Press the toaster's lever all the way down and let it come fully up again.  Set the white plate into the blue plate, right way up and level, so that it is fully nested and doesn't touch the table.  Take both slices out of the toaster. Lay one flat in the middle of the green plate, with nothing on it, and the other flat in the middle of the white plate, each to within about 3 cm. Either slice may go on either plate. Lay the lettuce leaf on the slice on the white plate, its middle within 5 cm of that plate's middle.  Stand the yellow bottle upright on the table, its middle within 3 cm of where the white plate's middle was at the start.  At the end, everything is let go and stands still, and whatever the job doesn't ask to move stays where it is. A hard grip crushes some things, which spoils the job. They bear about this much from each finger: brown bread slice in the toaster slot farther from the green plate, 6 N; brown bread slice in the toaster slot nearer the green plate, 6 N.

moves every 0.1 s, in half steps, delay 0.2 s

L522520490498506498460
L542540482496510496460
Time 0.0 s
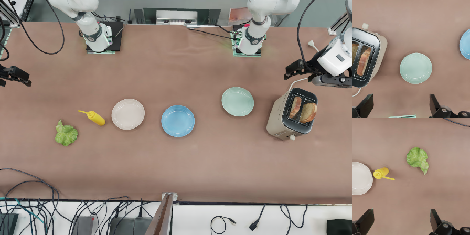C572 R353650330495600505400495496084e362597445 L612650338494599511400493504083e625596448

L574570467494520494460
L600590457492526492460
L613604453490530490460
L617608453490530490460
L617606453488532488473
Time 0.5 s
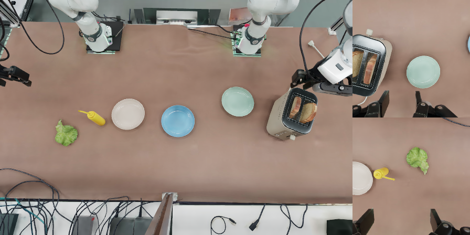C572 R353650330495600505400495496084e362597445 L623662333497600508401496514027e626597446

L615604455488532488487
L611600455488532488500
L610596457490532488500
L596584461492528490500
L584570465492524490500
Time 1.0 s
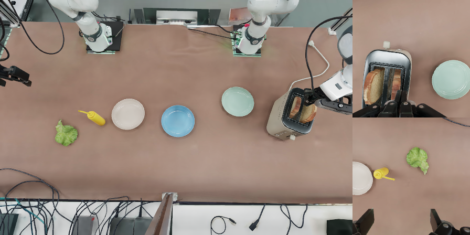C572 R353650330495600505400495496084e362597445 L644682324503600501405503532000e628598442

L556542475494518492500
L534518486496512494500
L518500494498508496500
L512492498498506496500
L510492498498504496500
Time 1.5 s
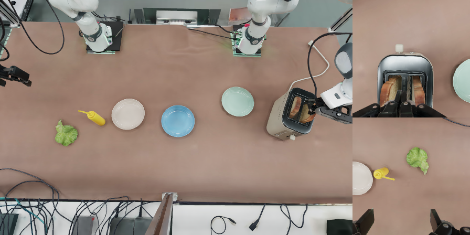C572 R353650330495600505400495496084e362597445 L653692320505600498408506540000e630600437

L510492498498504496500
L510492498498504496500
L510492498498504496500
L510492498498504496500
L510492498498504496500
L510492498498504496500
L508492500
L504494500
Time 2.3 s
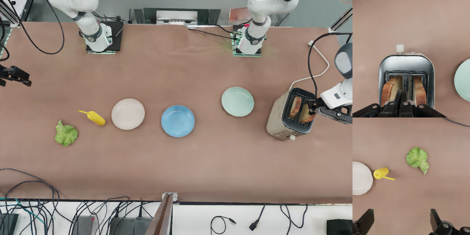C572 R353650330495600505400495496084e362597445 L654692320507600498409507541000e630600437

L502494502
L502494502
L502494502
L502494502
L502494502
L502494502
L502494502
L500494502
L500496502
hold
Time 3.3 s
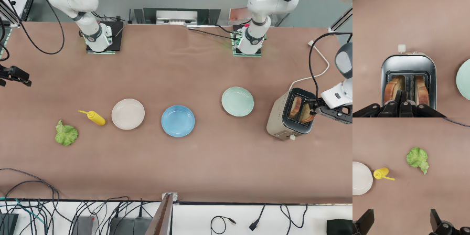C572 R353650330495600505400495496084e362597445 L654691319507600497409508541000e630600437

hold
L498502502
L498502502
L498502502
L498502502
L498502502
L498502502
L496520484504500498500
L494536464506500496500
L489558438510498494500
L489574412512496494500
L489584394512494492500
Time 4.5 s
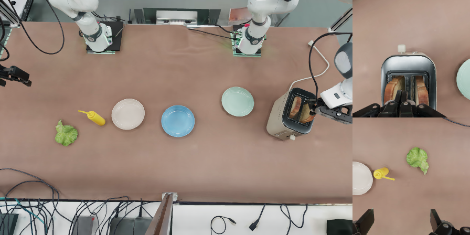C572 R353650330495600505400495496084e362597445 L654693319508600498410508543000e630602434

L491588386514494492500
L491588392514494492500
L493584402512494492500
L495580424508492494500
L497574444506492496500
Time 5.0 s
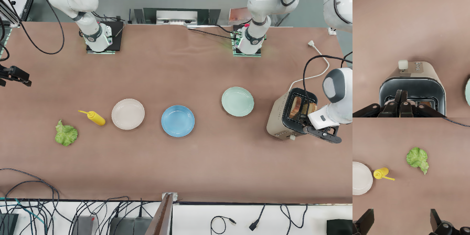C572 R353650330495600505400495496084e362597445 L651707304513599505410509544000e629611418

L500566464504494498500
L502558476502494500500
L502540480
L502524480
L502514480
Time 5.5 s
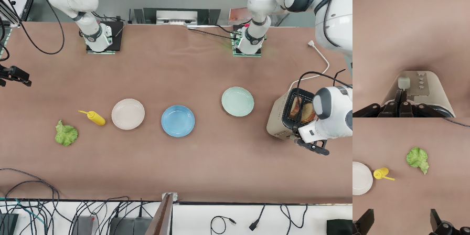C572 R353650330495600505400495496084e362597445 L651719300514599509410509543000e629619409

L502510478496494500500
L502510480496494500500
L502510480
L502512480
L502512480
L502512480
L502512480
L502512480
L502512482
L502524486
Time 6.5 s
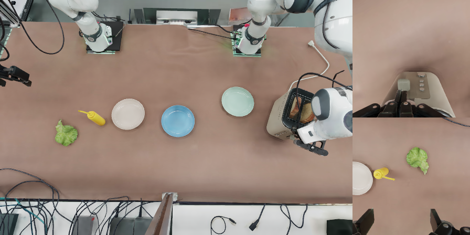C572 R353650330495600505400495496084e362597445 L651719299515599508410510542000e629621408

L502536490
L502544496
L500548498
L500548500
L498546504
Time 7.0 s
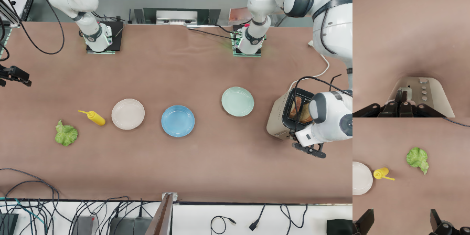C572 R353650330495600505400495496084e362597445 L651725297514599508409510541000e629623406

L498548506
L498554506
L498564508
L498570510
L500566514
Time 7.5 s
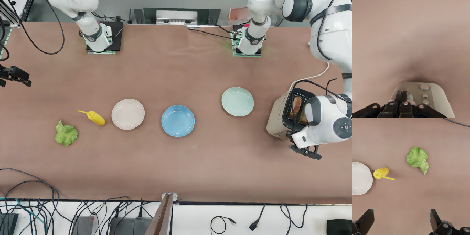C572 R353650330495600505400495496084e362597445 L651731295515599507409510541000e629626404

L500560516
L500552516
L500548518
L500538518
L500530518
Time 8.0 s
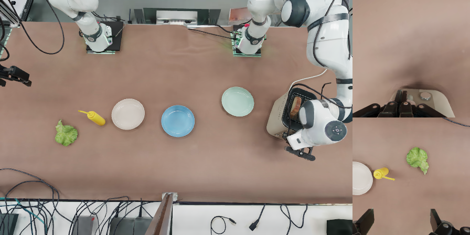C572 R353650330495600505400495496084e362597445 L651739295514599507409510541000e629628402

L500524518
L500520518
L500518518
L500514518
L500514518
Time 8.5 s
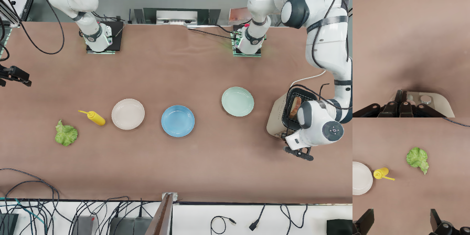C572 R353650330495600505400495496084e362597445 L651741295514599506409511541000e629629402

L500514518
L500514518
L500514518
L500514518
L500514518
L500514518
L500514518
L500492518
L500470518
L500448516
L500426516
L498408518
L498400516
L500394518
L500392520
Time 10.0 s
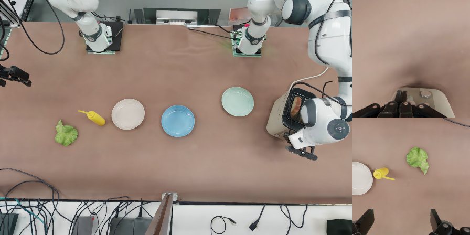C572 R353650330495600505400495496084e362597445 L651732295514599506409511540000e629626404

L502380524504502504500
L502364526502504504500
L502350536500504506500
L501340548500506508500
L499364582498506510540
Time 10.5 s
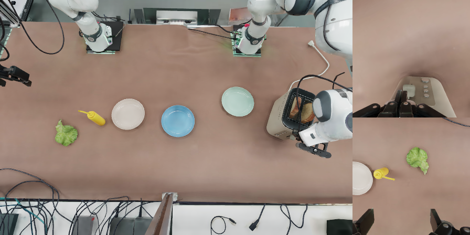C572 R353650330495600505400495496084e362597445 L652715296514599505409511539000e630619410

L497390610496506512540
L492434638496506512540
L488464658496506514540
L484482662494506516540
L482490666492506516528
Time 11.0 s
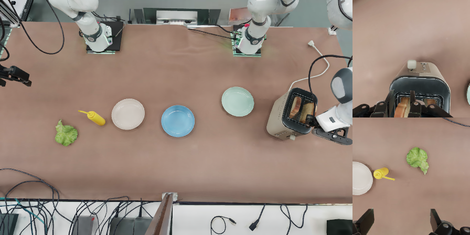C572 R353650330495600505400495496084e362597445 L655698309513599503409511539036e630608424

L482490654492504516516
L482488640492504514505
L481484602492504512500
L481482566494504512500
L482482538494504510500
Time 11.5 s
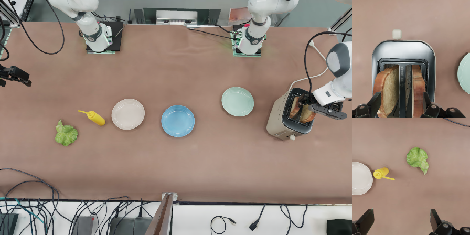C572 R353650330495600505400495496084e362597445 L655699331509600501409508540064e630598442

L484484520496504510500
L486484514496504510500
L486484514496504510500
L488484512496504510500
L488484512496502508500
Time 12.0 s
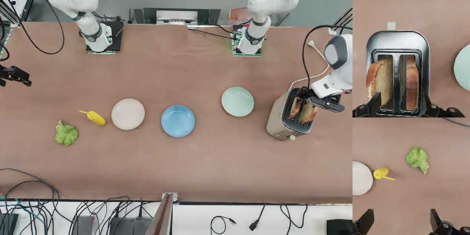C572 R353650330495600505400495496084e362597445 L655699334508600500409508540064e630597448

L488484514496502508500
L488482514496502508500
L488482514496502508500
L488482514496502508500
L488482514496502508500
L488482514498502508500
L488482514498502508500
L490482514498502508500
L490484514498502508500
L490484514498504508500
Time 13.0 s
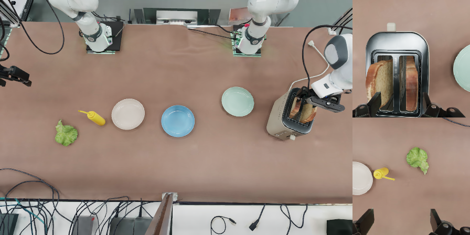C572 R353650330495600505400495496084e362597445 L655699334507600499409507540064e630597448

L490486514498504506500
L490486514498502506500
L490486514498502506500
L490486514498502506500
L490484514498502506500
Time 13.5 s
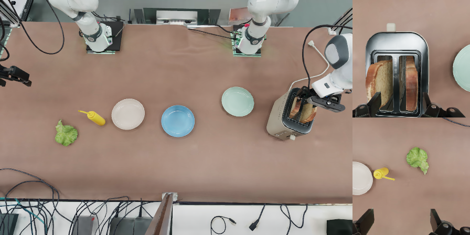C572 R353650330495600505400495496084e362597445 L655699334507600499409507540064e630597448

L490484514498502506500
L490508512498502506500
L492532510498502506500
L494554510498502506500
L494568506498500506500
L496564502500500506500
L496554498500500506500
L496542496
L496532494
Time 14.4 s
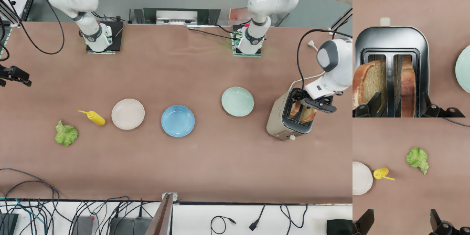C572 R353650330495600505400495496084e362597445 L654710336507600498409507540064e630597446

L496518496
L496508498
L498502498
L498498498
L498498498
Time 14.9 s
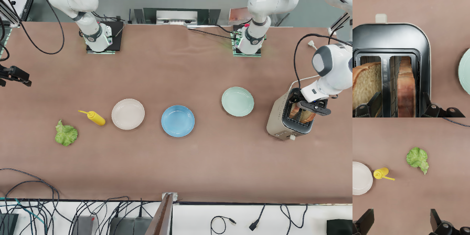C572 R353650330495600505400495496084e362597445 L654714336506600499409506540064e630598444

L496498498
L496498498
L498498498
hold
L498498498
hold
